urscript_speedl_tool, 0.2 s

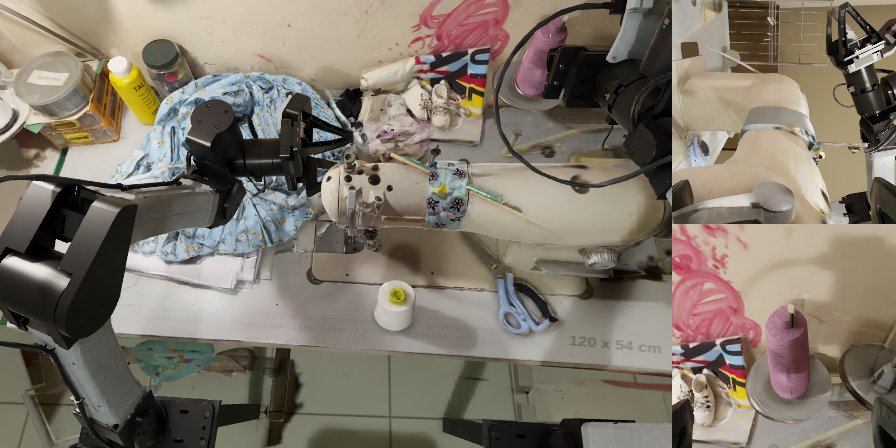R 320 449 423, 3 46 89, 100 1 -4, 89. L -7 545 336, 100 1 2, 1 -100 4, 87. Camera 723, -3 92 38, 100 3 0

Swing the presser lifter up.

speedl(in_tool([0.004, -0.001, -0.003, 0.00, 0.01, 0.00]), a=5) # right
rq_move(23) # right
speedl(in_tool([-0.006, 0.022, -0.015, 0.01, 0.01, -0.01]), a=5) # left
rq_move(30) # left
